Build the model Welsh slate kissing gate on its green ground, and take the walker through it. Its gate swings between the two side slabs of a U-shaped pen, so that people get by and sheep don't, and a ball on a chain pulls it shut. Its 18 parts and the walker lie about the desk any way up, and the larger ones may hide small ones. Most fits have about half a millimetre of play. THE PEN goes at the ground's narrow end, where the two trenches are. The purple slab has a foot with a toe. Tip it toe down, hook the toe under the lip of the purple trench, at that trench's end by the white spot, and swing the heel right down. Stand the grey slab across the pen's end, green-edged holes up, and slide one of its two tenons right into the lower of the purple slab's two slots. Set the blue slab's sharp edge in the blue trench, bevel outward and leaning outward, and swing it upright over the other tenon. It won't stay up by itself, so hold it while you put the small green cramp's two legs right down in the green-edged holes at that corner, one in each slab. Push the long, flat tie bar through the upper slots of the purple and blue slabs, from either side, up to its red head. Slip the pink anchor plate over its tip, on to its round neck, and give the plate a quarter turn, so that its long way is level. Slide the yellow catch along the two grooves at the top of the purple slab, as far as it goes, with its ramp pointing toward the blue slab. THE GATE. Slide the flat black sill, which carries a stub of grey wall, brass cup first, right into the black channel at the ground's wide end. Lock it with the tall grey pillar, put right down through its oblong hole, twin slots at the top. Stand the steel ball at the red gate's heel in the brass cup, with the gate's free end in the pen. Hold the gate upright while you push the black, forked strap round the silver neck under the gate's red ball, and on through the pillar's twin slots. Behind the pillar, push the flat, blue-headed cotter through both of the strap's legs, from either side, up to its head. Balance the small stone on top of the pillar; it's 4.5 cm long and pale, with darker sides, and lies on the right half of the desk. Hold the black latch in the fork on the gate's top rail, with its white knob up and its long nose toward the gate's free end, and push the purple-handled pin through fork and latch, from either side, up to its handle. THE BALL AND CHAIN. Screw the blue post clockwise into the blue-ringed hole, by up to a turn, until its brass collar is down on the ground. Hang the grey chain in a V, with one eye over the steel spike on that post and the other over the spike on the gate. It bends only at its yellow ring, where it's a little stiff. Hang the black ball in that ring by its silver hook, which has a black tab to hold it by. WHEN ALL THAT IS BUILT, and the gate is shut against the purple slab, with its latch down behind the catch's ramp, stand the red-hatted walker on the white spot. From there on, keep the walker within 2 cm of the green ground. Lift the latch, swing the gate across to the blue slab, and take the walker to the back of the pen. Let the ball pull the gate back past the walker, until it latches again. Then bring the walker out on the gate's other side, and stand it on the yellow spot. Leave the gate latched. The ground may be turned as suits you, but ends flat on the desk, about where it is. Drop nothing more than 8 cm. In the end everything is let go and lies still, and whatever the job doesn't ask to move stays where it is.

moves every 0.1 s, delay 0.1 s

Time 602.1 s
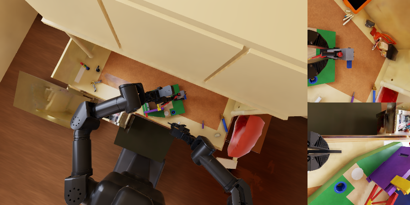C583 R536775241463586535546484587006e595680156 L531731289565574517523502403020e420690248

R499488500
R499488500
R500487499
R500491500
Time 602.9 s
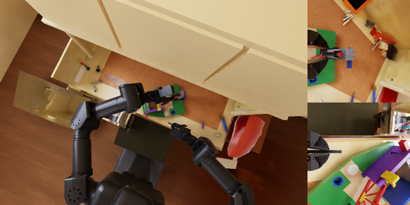C583 R536768241463586535546484587006e595677154 L531731289565574517523502403020e420690248

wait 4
R497498500503498502494 L498500498497501497511
R494495499505495504494 L496500495493501495511
R492494496506493505494 L493502494491501494508
R490493496506493505494 L494502492491501494500
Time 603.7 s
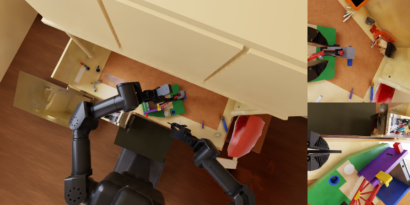C583 R534766241458582538542481589006e596678151 L530731287568572511521495402029e417691247

R489493496506493505494 L493502493491501494500
R492496497504495503494 L496501494494501495500
R492496496503496502494 L495502495495501497500
R489493497504496503494 L495501492495501496500
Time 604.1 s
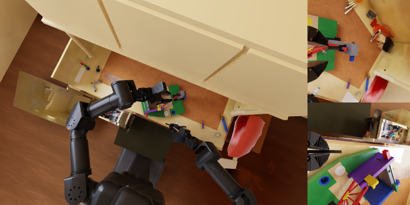C583 R531763241450577541536476590006e598679147 L527731285574568503519483403030e412694247

R488492496504496503494 L493501493495501496500
R489492497504495503494 L492502492494501496500
R489491497504495503494 L494501492494501496500
R493494498502497502494 L495501495496501497500
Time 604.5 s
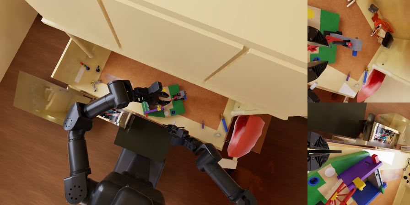C583 R526759239444572542531471591006e598680145 L524732281577563496516474405030e408696246

R492494498502497502494 L495501494496501497500
R489492498503496503494 L493501492495501497500
R488491497504496503494 L492502492495500497500
R489491497504496503494 L493501492495500496500e491511495
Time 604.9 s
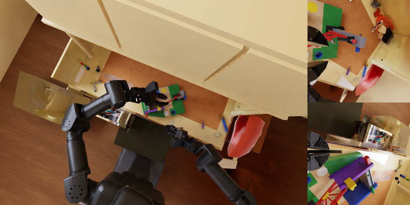C583 R522756239440568542528469591006e598680144 L522732279580559491514467407030e404699245

R489491497504496503494 L492501491495501496500
R489491497503496502494 L492502491495501497500
R492494497502497501494 L495501495497501498500
R491494498503496502494 L494501494496501497500
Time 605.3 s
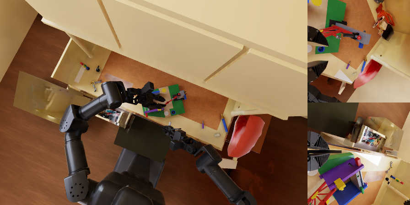C583 R518752238436564542525465590006e599681143 L519732276583555487511461409030e399702243

R490492498504496503494 L492501492495501497500
R490492498503496503494 L490502491495500497500
R490491498503496502494 L491501491495501496500
R490491498504496502494 L490502491495501497500
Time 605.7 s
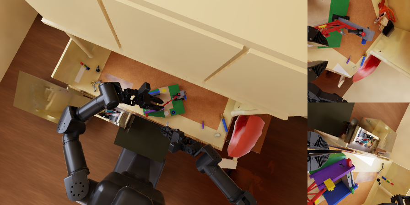C583 R514748237431559542521461590006e599681143 L515732272585550482508454411030e395703241

R489491498504496503494 L491502491495500497500
R492495498502497502494 L495501494497500497500
R493495499502497501494 L493502494497501497500
R491493498504496502494 L491501491495501497500
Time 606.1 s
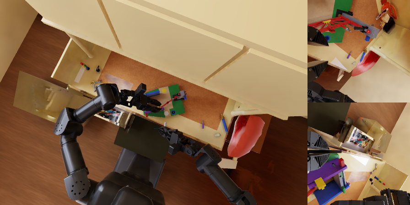C583 R511745236427555541518458589006e599681143 L512733269587545479505449414030e391705239

R490492498504495503494 L489502491494501497500
R491493498504496503494 L490501490494501496500
R491493499504496503494 L489501491494501496500e489510491
R493495499503496502494 L491502492496501497500e493509493
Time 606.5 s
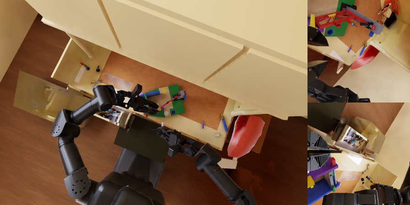C583 R507741236423549540515453587006e598682144 L508733265589538474501442419030e387707237

R494497500503496502494 L492502492495500497500
R494497499504496503494 L491501491494501496500
R494497499504496503494 L489502491494501496500
R495497499504496502494 L490502492494501496500
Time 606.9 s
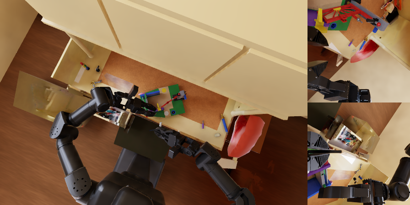C583 R504739235418544538512449585006e598683145 L504733262590532470497436423030e383709234

R495497500503496502494 L491502492494501496500
R497499500502498501494 L494502495496500498500
R498500500502498501494 L495501495496500497500
R498499499 L495499494495501496500
